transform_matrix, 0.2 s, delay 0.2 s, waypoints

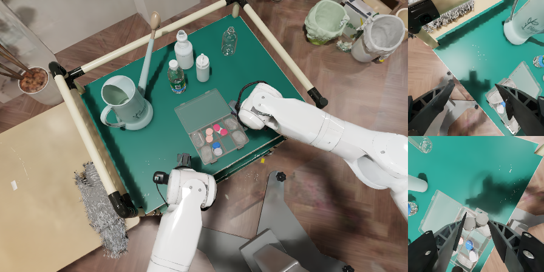R 595 -103 111, 21 -10 -97, -89 -44 -14, 52. L 521 191 139, 31 5 -95, 77 -60 22, 85. Camera 390 166 940, 25 -13 -96, -49 -87 -1
right matrix: 0.414 -0.886 0.208 0.595 -0.891 -0.441 -0.104 -0.103 0.184 -0.143 -0.973 0.111; gripper: 0.052
left matrix: 0.558 0.769 0.311 0.521 0.798 -0.600 0.053 0.191 0.228 0.219 -0.949 0.139; gripper: 0.085

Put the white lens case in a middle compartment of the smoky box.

right matrix: 0.346 -0.931 0.115 0.567 -0.937 -0.337 0.092 -0.030 -0.047 -0.140 -0.989 0.086; gripper: 0.010
left matrix: 0.561 0.768 0.309 0.521 0.796 -0.603 0.056 0.191 0.229 0.214 -0.949 0.137; gripper: 0.086
